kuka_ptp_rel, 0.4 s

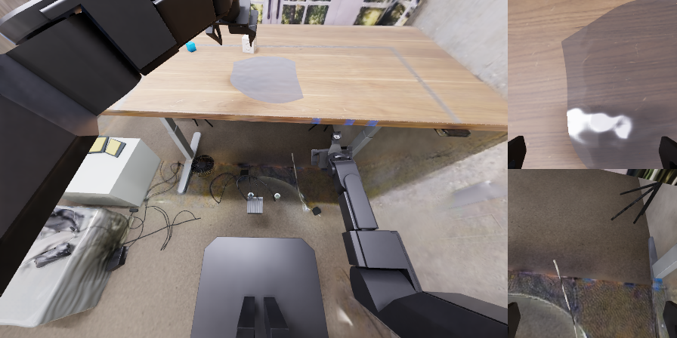R joints -5 10 1 -86 1 1 34, 607 -275 -200, 84 -9 -53, 1 -98 19, 99. L joints 83 -13 -71 60 67 36 -74, 787 92 114, 50 -5 -87, -11 -99 0, 91. Torso joints 120. Base. Camera 217 25 315, 50 1 -87, 2 -100 0

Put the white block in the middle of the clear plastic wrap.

SET_base({forward 19.9, left -4.7, turn_left 0.00})
